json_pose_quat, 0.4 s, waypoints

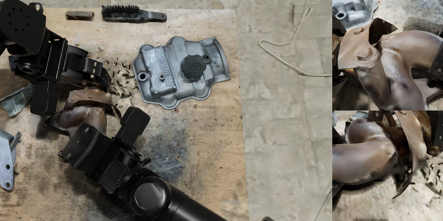R 315 234 39, 28 60 -75, -16 -74 -65, 50. L 468 250 50, 8 -47 -88, -10 87 -48, 61. Camera 183 -5 972, 27 7 -96, 26 -97 0
{"right": {"position": [0.315, 0.234, 0.039], "rotation": [0.336, -0.928, 0.126, -0.103], "gripper": 0.050}, "left": {"position": [0.468, 0.250, 0.050], "rotation": [0.028, -0.057, 0.967, -0.246], "gripper": 0.061}}

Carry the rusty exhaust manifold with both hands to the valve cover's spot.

{"right": {"position": [0.318, 0.243, 0.066], "rotation": [0.350, -0.922, 0.121, -0.108], "gripper": 0.007}, "left": {"position": [0.477, 0.247, 0.072], "rotation": [0.038, -0.056, 0.965, -0.255], "gripper": 0.020}}
